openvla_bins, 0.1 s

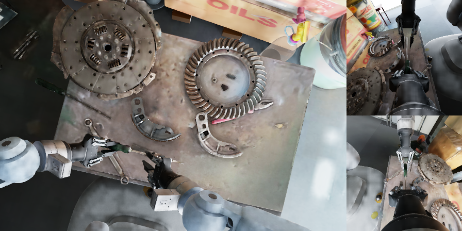R -81 124 841, -50 -30 81, 24 -95 -20, 29. L -175 96 876, 61 -2 79, -23 95 20, 22. Camera 995, -1 -6 -100

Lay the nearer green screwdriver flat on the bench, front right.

123 126 136 128 128 128 74 128 128 128 128 128 128 0
